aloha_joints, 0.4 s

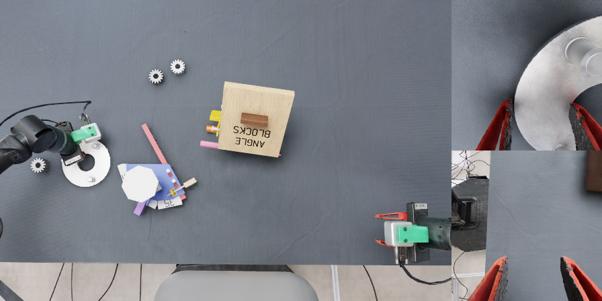R joints 46 79 -31 25 -66 -44, 195 -313 262, 2 56 -83, 100 -3 0, 40. L joints -17 121 -85 17 70 26, 411 426 16, 0 0 -100, -92 -39 0, 44. Camera 279 0 995, 11 1 -99, -2 -100 -1
[-0.298, 2.120, -1.478, 0.291, 1.217, 0.458, 0.44, 0.800, 1.385, -0.547, 0.442, -1.161, -0.761, 0.40]

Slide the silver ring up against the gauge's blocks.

[-0.300, 2.115, -1.469, 0.291, 1.220, 0.454, 0.00, 0.800, 1.385, -0.547, 0.442, -1.161, -0.761, 0.41]
